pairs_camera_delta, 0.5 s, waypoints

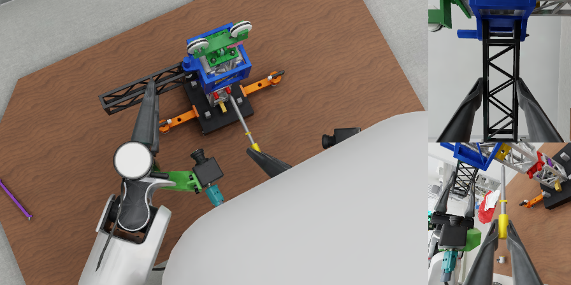R 58 13 650, -75 -56 36, 45 -4 89, 9. L -71 -54 627, 12 -98 17, -1 17 99, 34. Camera 817, 0 -17 -99

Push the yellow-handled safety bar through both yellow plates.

R: position x=-3 y=-6 z=+2 rotation rx=+0.4 ry=-0.2 rz=+0.5 grip=-9 | L: position x=+0 y=+0 z=+0 rotation rx=-0.2 ry=+0.1 rz=+0.0 grip=-34
